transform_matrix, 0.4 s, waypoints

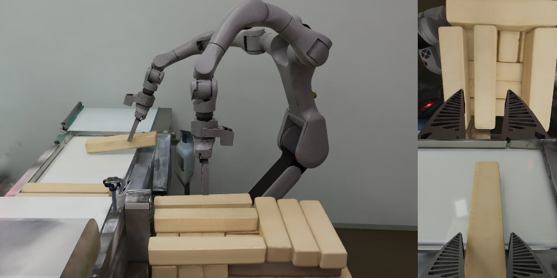R 576 -523 88, 35 -13 -93, -34 -94 0, 98. L 492 339 187, 0 0 -100, 30 96 0, 90. Camera 977 1682 876, -33 -88 -34, -94 35 0
right matrix: 0.871 -0.342 0.353 0.576 -0.315 -0.940 -0.133 -0.523 0.377 0.004 -0.926 0.088; gripper: 0.098
left matrix: -0.955 0.296 0.003 0.492 0.296 0.955 0.003 0.339 -0.002 0.004 -1.000 0.187; gripper: 0.090

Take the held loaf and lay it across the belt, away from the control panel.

right matrix: 0.864 -0.342 0.370 0.551 -0.315 -0.940 -0.133 -0.514 0.393 -0.002 -0.920 0.095; gripper: 0.099
left gripper: 0.089
